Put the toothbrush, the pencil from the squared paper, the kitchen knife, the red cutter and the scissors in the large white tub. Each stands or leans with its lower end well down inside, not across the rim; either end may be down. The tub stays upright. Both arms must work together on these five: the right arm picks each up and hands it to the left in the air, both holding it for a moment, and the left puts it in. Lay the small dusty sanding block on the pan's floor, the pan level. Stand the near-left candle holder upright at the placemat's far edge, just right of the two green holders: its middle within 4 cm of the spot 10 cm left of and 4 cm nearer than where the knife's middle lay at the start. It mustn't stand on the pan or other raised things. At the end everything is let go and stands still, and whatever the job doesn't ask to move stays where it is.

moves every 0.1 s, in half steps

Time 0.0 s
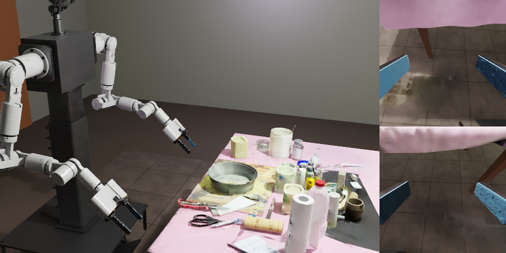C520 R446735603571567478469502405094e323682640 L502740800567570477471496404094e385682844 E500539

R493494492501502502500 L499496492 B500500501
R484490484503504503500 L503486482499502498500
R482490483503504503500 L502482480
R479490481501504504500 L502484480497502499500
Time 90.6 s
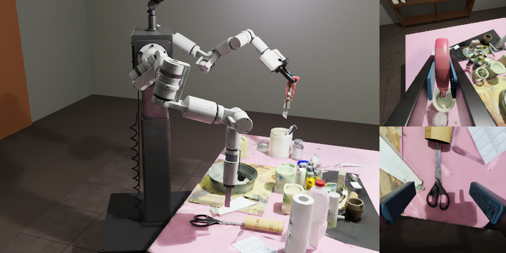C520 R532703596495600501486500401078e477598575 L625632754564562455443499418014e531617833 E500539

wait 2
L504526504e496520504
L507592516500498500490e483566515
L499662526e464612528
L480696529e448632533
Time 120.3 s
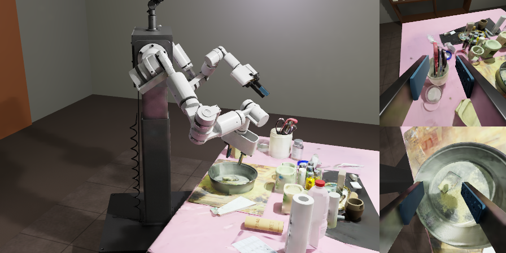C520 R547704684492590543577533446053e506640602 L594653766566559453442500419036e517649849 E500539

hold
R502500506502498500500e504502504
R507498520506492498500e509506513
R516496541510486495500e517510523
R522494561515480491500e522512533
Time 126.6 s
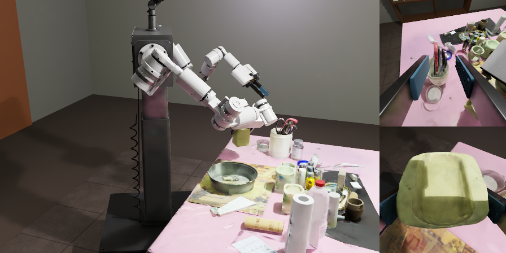C520 R563694747485567572598500520081e529642641 L594653766566559453442500419036e516649849 E500539

R511468451
R505492488
R500498502
hold
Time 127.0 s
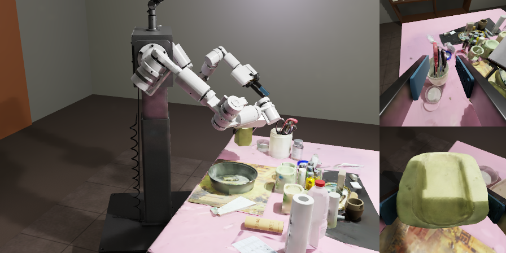C520 R564692743485567572598500520081e528640636 L594653766566559453442500419036e517649849 E500539

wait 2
R500498500e498502498
R502492498504504502490e494508496
R506486496508508504490e486516493
R508480492510510505490e480524493
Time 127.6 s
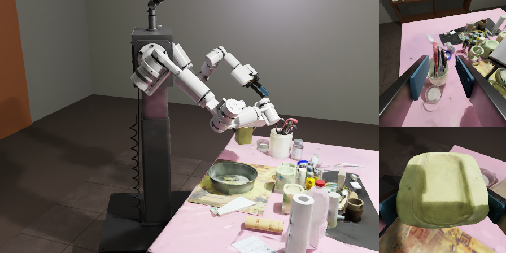C520 R565689743487564576599502516081e526643635 L594653766566559453442500419036e517649849 E500539

R513476485510512505490e476528491
R519476475512516507490e471532488
R526476463512520507490e465536484
R533476450512522507490e461538482
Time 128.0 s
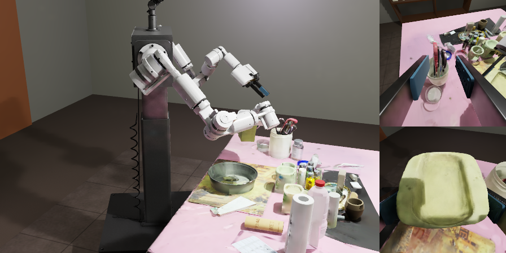C520 R569683737494556582600505503081e519650632 L594653766566559453442500419036e517649849 E500539

R538480436510524507490e457538479
R539486420508528504490e451538477
R538492404506530502490e447536473
R536500390502530504490e446532471
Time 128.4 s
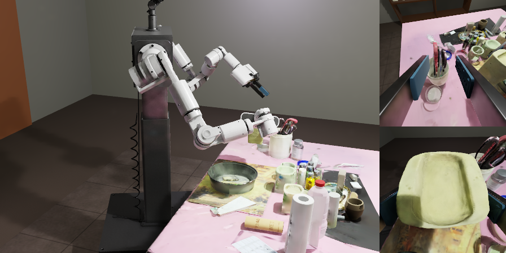C520 R578680718511552585598509482081e509658627 L594653766566559453442500419036e517649849 E500539

R533504380498532504490e448528471
R526510371496532502490e444526469
R516514365492532502490e444522469
R508516362490532501490e446516469
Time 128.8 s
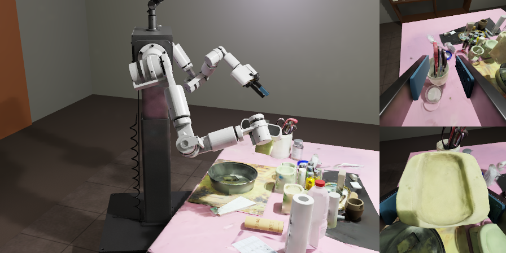C520 R583682690530555578590509458081e497663621 L594653766566559453442500419036e517649849 E500539

R504512366488528501490e450512469
R496514372486526503490e456506469
R491510381486526501490e456506471
R486508393486522501490e459504476
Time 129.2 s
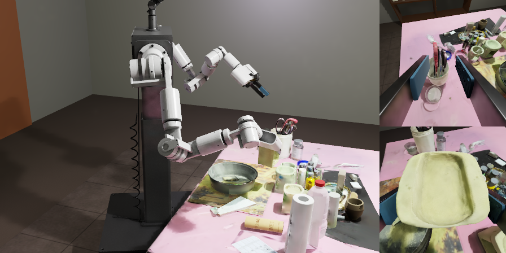C520 R582684663544562565580505441081e488664614 L594653766566559453442500419036e517649849 E500539

R485506409486518501490e467500478
R486504427490516501490e473500482
R489502447492510500490e481500489
R494502470494506500490e488500493
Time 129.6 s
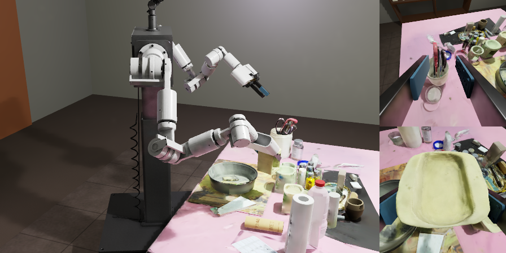C520 R580684650550567555574501433081e482664611 L594653765566559453442500419036e517649849 E500539

R499502490e496498496
hold
hold
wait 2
R504530502502498500490e490504503
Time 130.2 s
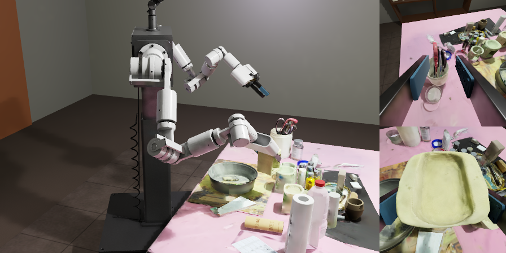C520 R580685649550567555574500432081e481664611 L594653765566559453442500419036e517649849 E500539

R508604504e463516512
R498668502e443522519
R484646499500502502490e451516515
R488564497e478506507
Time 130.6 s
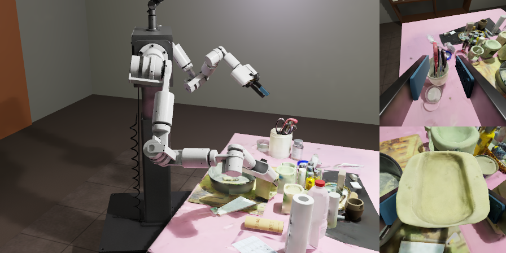C520 R579712649550567555574501432080e473667614 L594653765566559453442500419036e517649849 E500539

R498508500
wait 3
R500504502
R500506502
R500506500
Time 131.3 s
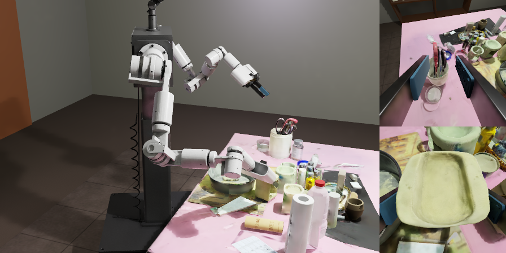C520 R579713649550567555573501432080e472668614 L594653765566559453442500419036e517649849 E500539

R500506500
R500506500
R500506500
R500508502
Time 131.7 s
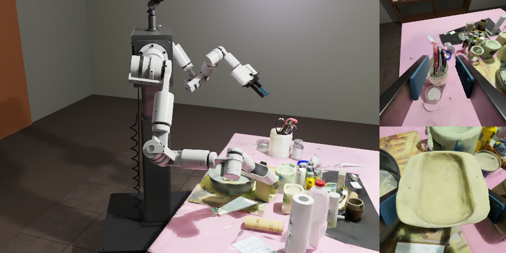C520 R579715649550567555573501432080e472668614 L594653765566559453442500419036e517649849 E500539

R500508502
R500506500
R500504500
R500506500
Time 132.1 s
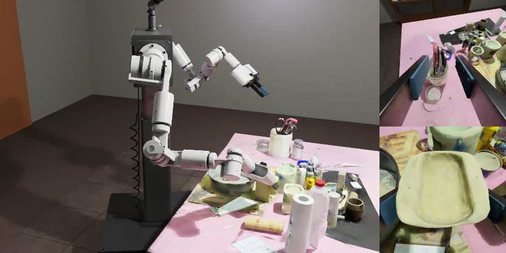C520 R579715649550567555574501432080e472668615 L594653765566559453442500419036e517649849 E500539

R500506500
R500506500
R500500500
R500500500
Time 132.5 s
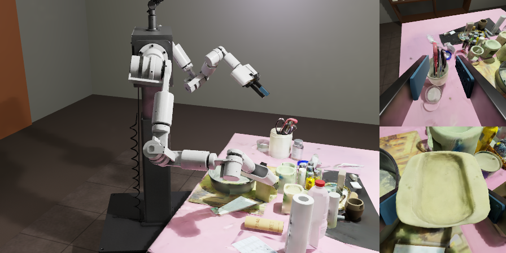C520 R579715649551566555574500432080e472668615 L594653765566559453442500419036e517649849 E500539

hold
hold
R500502500500500500515
R500500500500500500515
R500500500500500500511
